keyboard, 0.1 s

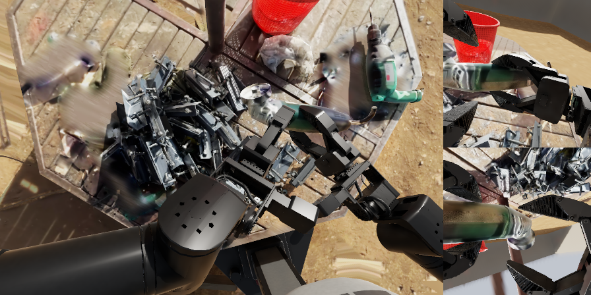R 196 514 97, -59 23 77, 8 -94 34, 66. L 157 475 68, 58 57 58, -12 76 -63, 92. Camera 752, 3 100 3, 100 -3 0

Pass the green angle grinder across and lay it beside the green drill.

R> x41 L> f1 s1 x1
